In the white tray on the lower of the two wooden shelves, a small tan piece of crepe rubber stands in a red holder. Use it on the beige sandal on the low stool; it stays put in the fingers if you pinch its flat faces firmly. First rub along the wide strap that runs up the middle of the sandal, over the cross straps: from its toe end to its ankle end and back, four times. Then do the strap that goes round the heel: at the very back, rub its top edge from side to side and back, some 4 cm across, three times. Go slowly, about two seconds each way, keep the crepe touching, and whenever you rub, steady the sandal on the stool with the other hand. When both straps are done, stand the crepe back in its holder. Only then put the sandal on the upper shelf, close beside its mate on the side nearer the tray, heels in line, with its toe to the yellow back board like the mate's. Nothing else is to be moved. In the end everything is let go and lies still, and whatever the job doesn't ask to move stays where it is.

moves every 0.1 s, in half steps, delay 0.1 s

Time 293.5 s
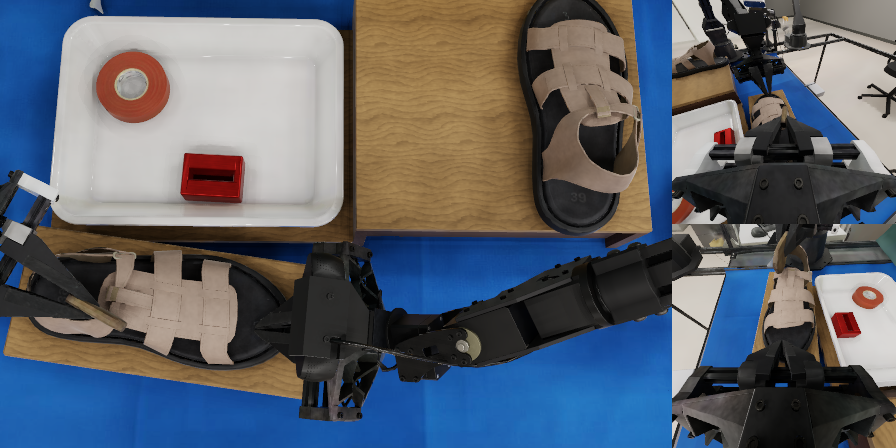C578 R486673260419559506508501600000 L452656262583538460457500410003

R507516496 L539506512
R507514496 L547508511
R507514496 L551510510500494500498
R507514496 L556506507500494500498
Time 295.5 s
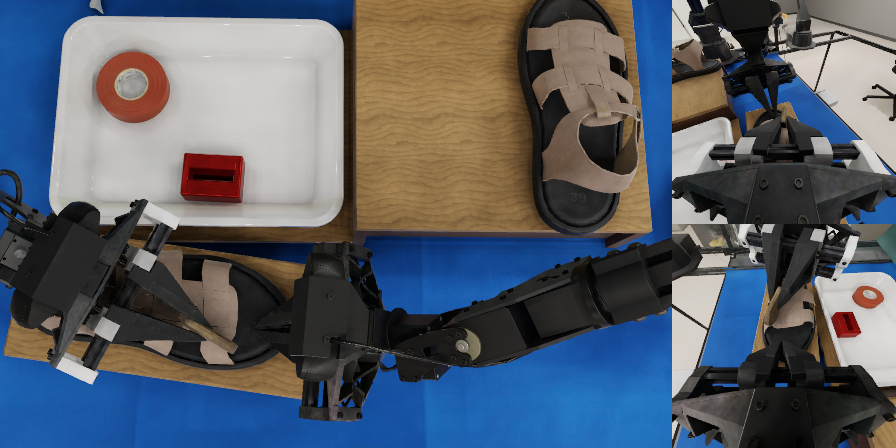C578 R486673260419559506508501600000 L476662258583539460456500410003

R507514496 L524490518499494498498
R507514496 L522490519499494498498
R507514496 L523490520499492496498
R507514496 L521490521499492496498
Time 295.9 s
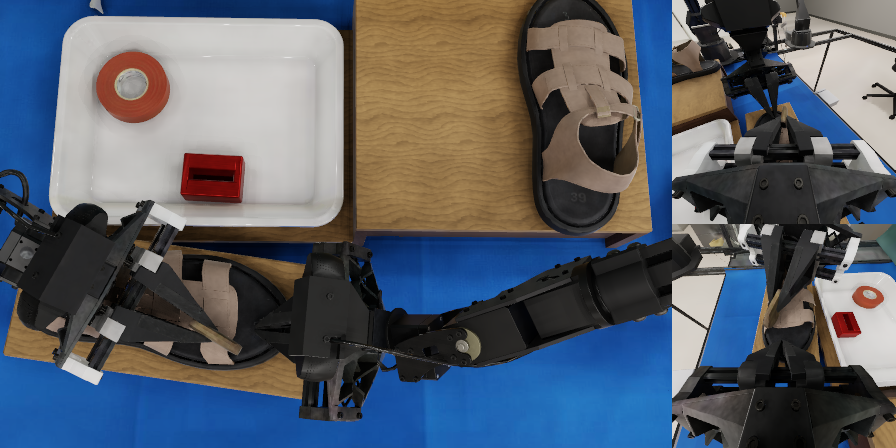C578 R486673260419559506508501600000 L476662258582540459455501411003

R508514493 L521490521497492497498
R509516495 L520488519499492496498
R507514496 L520492519499492498498
R507514496 L518488518499492496498
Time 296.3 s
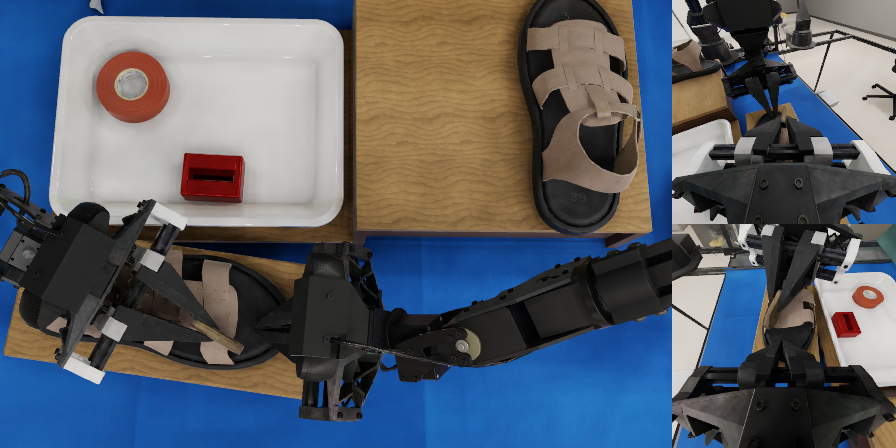C578 R486673260419559506508501600000 L477662258582540460456500410003

R507514496 L518490518499494496498
R507514494 L515490516499494498498
R507514496 L515490516499494498498
R507514496 L517488516499494496498
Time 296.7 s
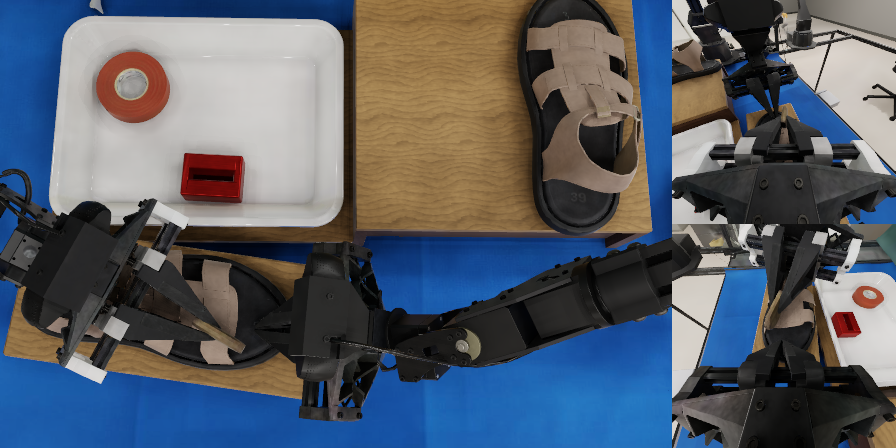C578 R486673260419559506508501600000 L477662258582540460456500410003

R508514493 L515490516499494496498
R507514496 L515490516499494496498
R508516493 L515490516499494496498
R507514496 L515490516499494498498
R507512494 L515492516499494498498
R507514494 L515492516499494498498
R507514496 L515490516499494496498
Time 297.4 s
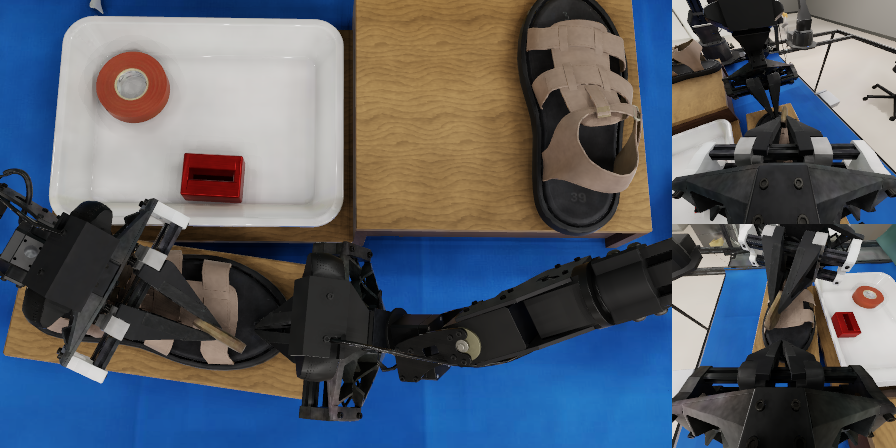C578 R486673260419559506508501600000 L477662258582540460456500410003

R507514496 L513480517499494496498
R507514494 L511474516499494496498
R509506495499498496514 L497462520499490498498
R509500495499498496506 L486448523499486496498
R513480494499498496507 L468450520499484496498
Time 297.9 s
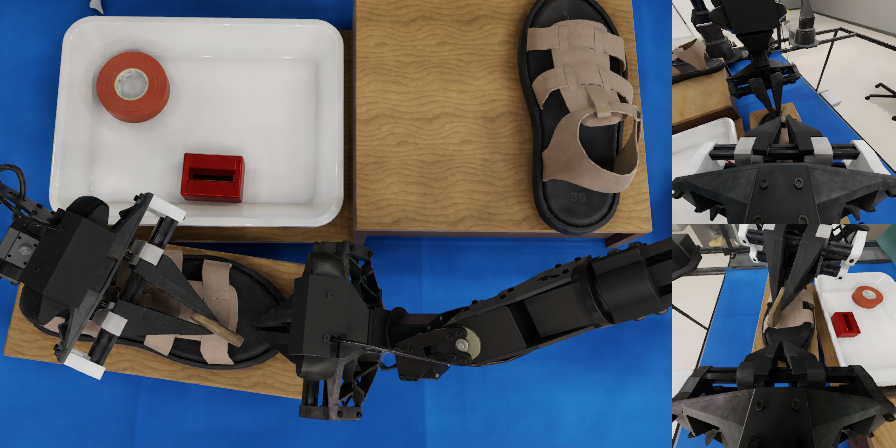C578 R486673261420559506509501600008 L476659261584542464460501408003

R516462489 L456456513499486496498
R511446488498500499508 L457466504497488497498
R507436488496500501506 L463470502494490495498
R494430485495500504508 L471474500494490495498
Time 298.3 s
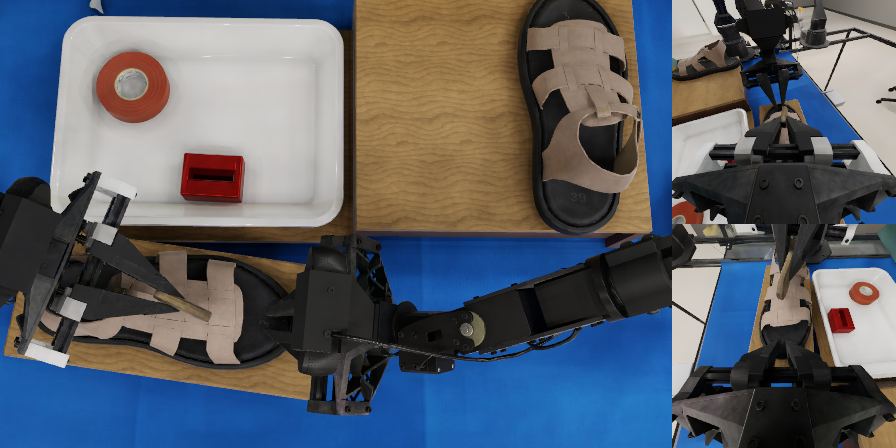C578 R489672262424564507508498600014 L468655264586542472468502405003

R483430484495502504505 L475476501495490497498
R471434488494502502507 L479478500495492497498
R466436491494504500505 L482480501493492498498
R460442493491506496509 L484482501493492498498
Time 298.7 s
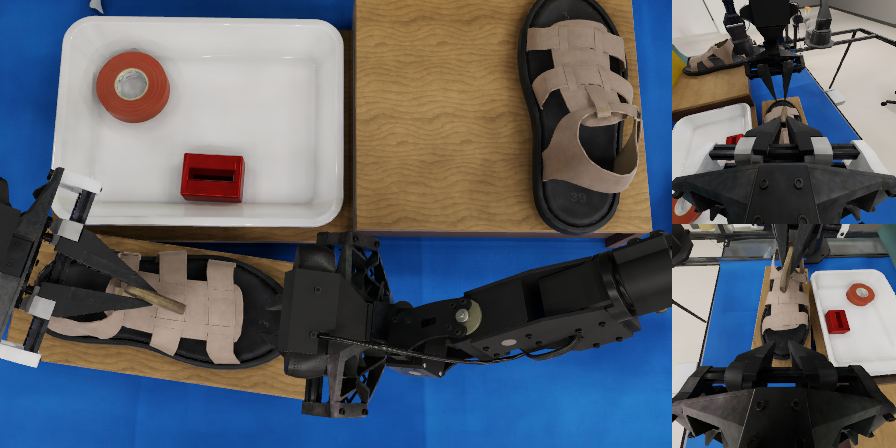C578 R487667261427567508509498600022 L464654265588542476473503404003

R458448498492508494507 L484480501495492497498
R453452503493508490512 L481482499495492497498
R449448502493508490509 L482480501493492498498
R448448501490508488512 L482480503493490498498
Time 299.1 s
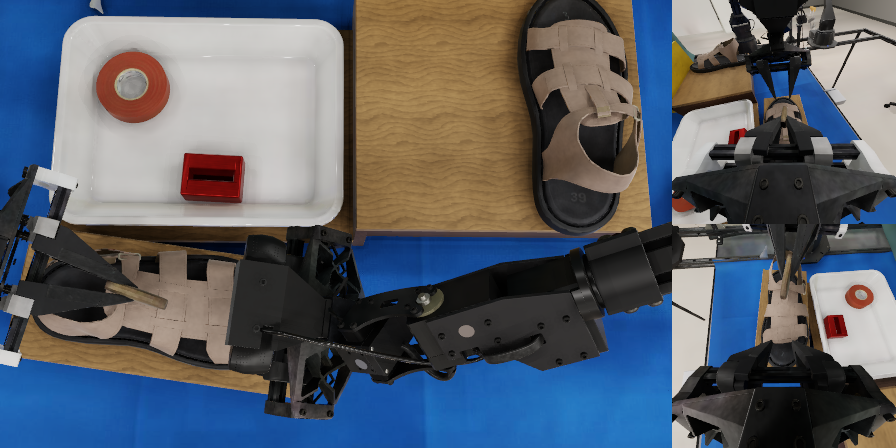C578 R481664262434575510513498599036 L460652265588542479476503403003

R448444501491508490508 L481480506495490497498
R452446499493506490511 L474482505498488499498
R452444499493506492507 L471482506498488499498
R454446499495504491510 L466484504496486501498
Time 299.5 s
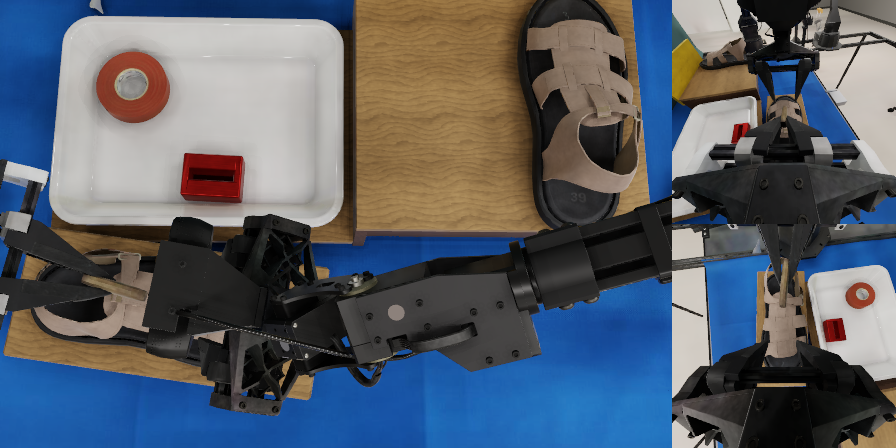C578 R474661263444582510517499598050 L455650267589542484482502402003

R454444501496504493507 L462488505497486503498
R459444502496504495509 L463492500500486506498
R461446503497504497506 L464496498500486508498
R465450500496502499506 L465494494500486508498
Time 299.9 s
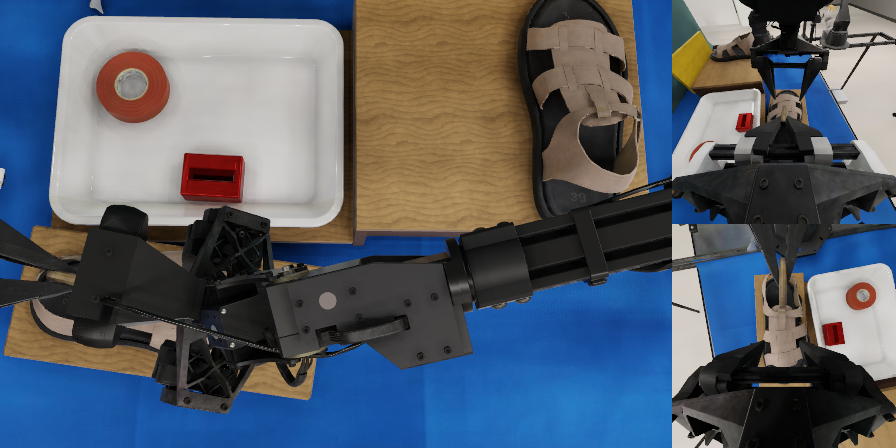C578 R468659264453588511521499598061 L448651268589545492490501400003

R467458501 L468488491500486506498
R475458499497500505500 L481482491499490502498
R479462498498500507500 L485482490498490501498
R480466497498500509500 L489484491498490501498
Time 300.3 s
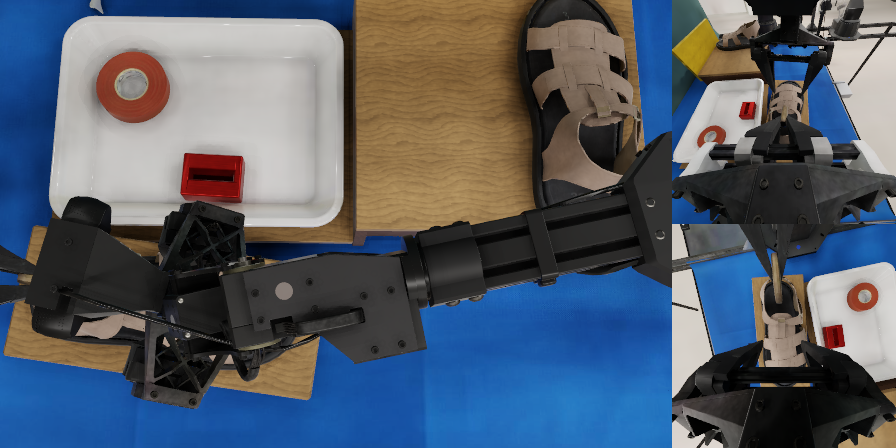C578 R465660265457590510522499598064 L443651268587549498497502400003

R480468497499498511500 L488484487498494501498
R480468497501498510500 L488484487498494501498
R480462497500498513500 L491484490
R482464497499498511500 L490484488500496500498
